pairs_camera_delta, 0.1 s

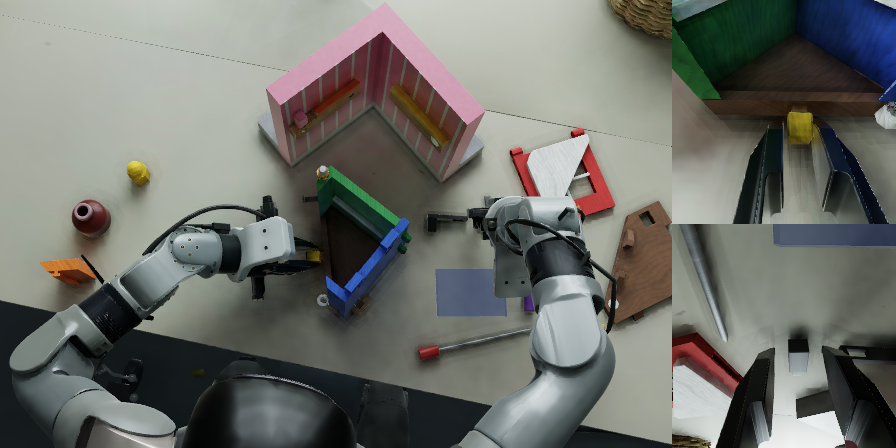R 210 -4 953, -2 -1 100, -100 4 -2, 31. L -30 43 932, 86 4 51, 10 96 -26, 16. Camera 936, 0 -25 -97

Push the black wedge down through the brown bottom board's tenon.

R: position x=+1 y=-1 z=+1 rotation rx=+0.1 ry=+0.3 rz=-0.1 grip=-1 | L: position x=+0 y=+0 z=+0 rotation rx=+0.0 ry=+0.0 rz=-0.1 grip=-16
